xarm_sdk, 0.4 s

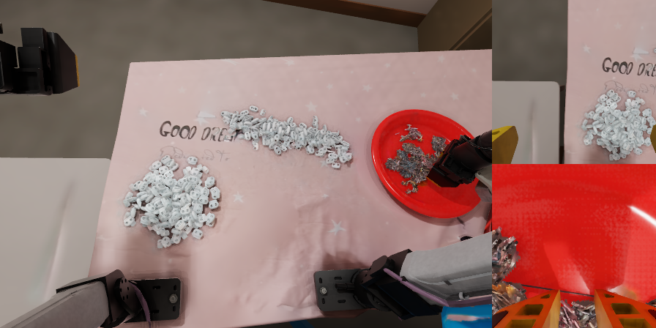R 231 -443 19, -1 1 -100, -72 69 1, 24. L 280 272 306, 44 -2 -90, -1 -100 2, 94. Camera 61 25 570, 35 -5 -94, -5 -100 4
right.set_servo_cartesian([231.1, -443.1, 19.3, 179.3, 0.3, -133.9])
right.set_gripper_position(215)
left.set_servo_cartesian([279.7, 271.7, 306.4, 178.8, -26.4, -0.1])
left.set_gripper_position(850)

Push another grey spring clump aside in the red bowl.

right.set_servo_cartesian([255.8, -415.4, 22.3, 179.3, 0.3, -127.3])
right.set_gripper_position(207)
